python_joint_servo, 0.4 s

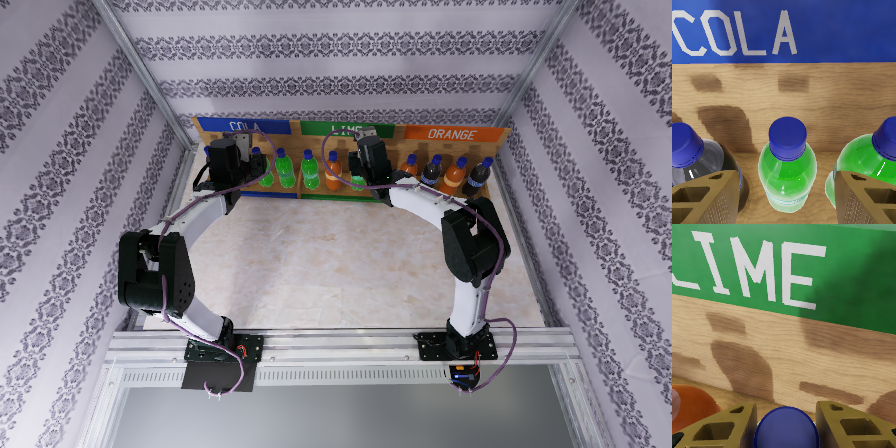R joints 29 113 82 3 16 8, 521 -65 173, 88 17 -45, 20 -98 0, 28. L joints -4 94 64 4 -1 -1, 496 256 193, 89 -7 -45, -8 -100 0, 47. Camera -104 1 848, 49 1 -87, 0 -100 -1
right.servo_j([0.507, 1.967, 1.436, 0.053, 0.286, 0.144])
right.gripper.move(0.028)
left.servo_j([-0.068, 1.643, 1.112, 0.074, -0.012, -0.019])
left.gripper.move(0.047)

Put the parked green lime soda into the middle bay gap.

right.servo_j([0.509, 1.970, 1.422, 0.068, 0.290, 0.139])
right.gripper.move(0.048)
left.servo_j([-0.066, 1.838, 1.251, 0.126, -0.009, -0.022])
left.gripper.move(0.048)
